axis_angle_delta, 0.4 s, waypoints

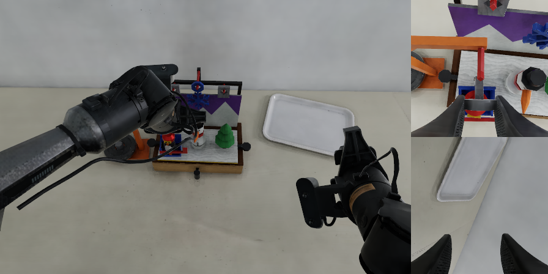R 325 -265 236, 78 -27 -57, 63 32 71, 43. L 435 77 192, 49 4 -87, 7 -100 -1, 27. Camera 91 -20 628, 58 2 -81, 4 -100 0

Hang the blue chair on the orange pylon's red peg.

right position: 0.0 0.0 0.0; gripper: 4.3
left position: 0.2 0.0 0.5; rotation: -0.82 -0.52 0.23 1.0; gripper: 0.0
